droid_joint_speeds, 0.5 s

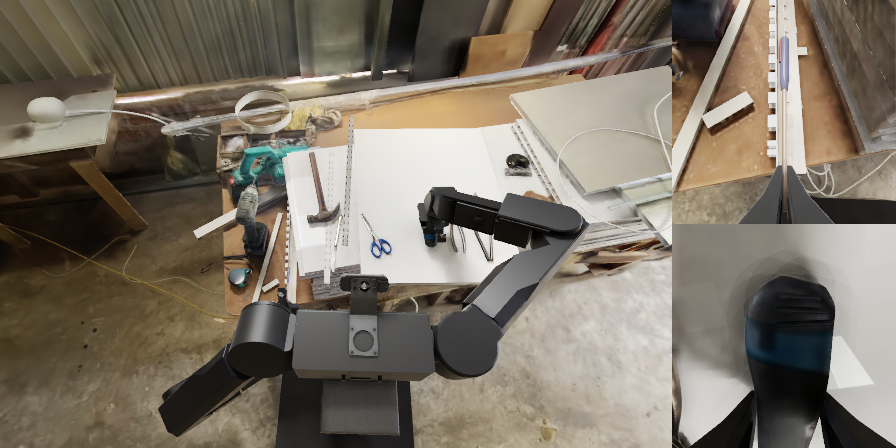R joints -94 45 111 -105 67 53 -59, 433 -245 263, 2 0 -100, -4 100 -1, 39. L joints -24 -38 -44 125 17 56 -27, 222 219 98, 76 4 -64, 3 -100 -2, 3. Camera -165 50 1281, 51 1 -86, 2 -100 0

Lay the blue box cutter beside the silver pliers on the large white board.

[0.00, 0.00, 0.03, 0.00, -0.02, -0.01, 0.03, 1.00, -0.01, -0.03, 0.01, 0.02, 0.02, -0.01, -0.01, 1.00]
